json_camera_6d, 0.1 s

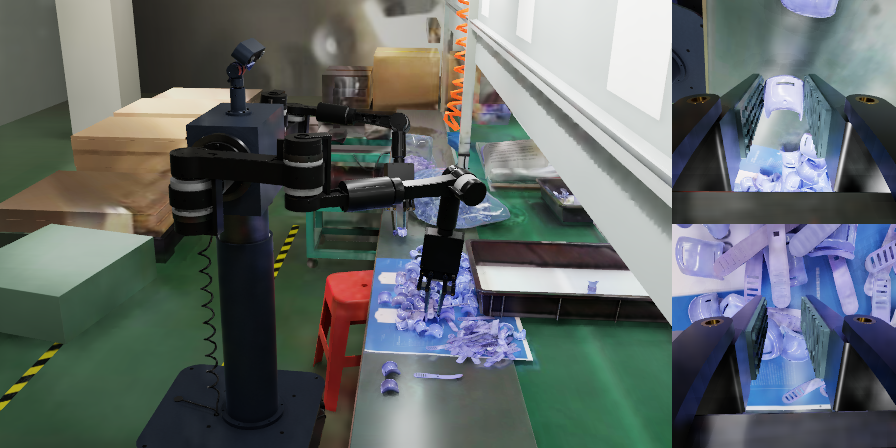R 242 205 1754, -7 89 44, 98 15 -14, 23. L 211 5 2323, 1 100 -5, 98 0 22, 27. Base. Camera 856, 0 -94 -34
{"right": {"position": [0.242, 0.205, 1.754], "rotation": [0.196, -0.420, 0.886, 0.978, 0.153, -0.144], "gripper": 0.023}, "left": {"position": [0.211, 0.005, 2.323], "rotation": [-0.220, 0.048, 0.974, 0.975, -0.001, 0.220], "gripper": 0.027}, "base": [0.000, 0.000, 0.000]}

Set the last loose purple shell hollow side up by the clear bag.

{"right": {"position": [0.242, 0.207, 1.754], "rotation": [0.193, -0.421, 0.886, 0.978, 0.151, -0.142], "gripper": 0.026}, "left": {"position": [0.212, 0.005, 2.324], "rotation": [-0.222, 0.048, 0.974, 0.975, -0.001, 0.222], "gripper": 0.021}, "base": [0.000, 0.000, 0.000]}
